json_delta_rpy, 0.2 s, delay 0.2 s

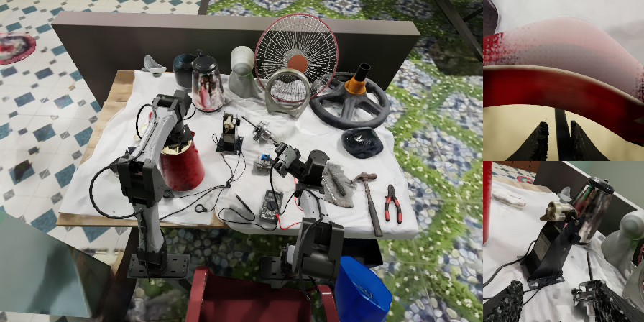R 357 -161 228, 70 70 -14, 69 -61 39, 50. L 389 188 190, 8 13 -99, 42 -90 -9, 18. Camera -183 -42 996, 54 -1 -84, 1 -100 2

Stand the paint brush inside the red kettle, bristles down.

{"left": {"position": {"x": 1.2, "y": -5.4, "z": 22.6}, "rotation": {"roll": 2.2, "pitch": -4.0, "yaw": -0.9}, "grip": 0.18}}
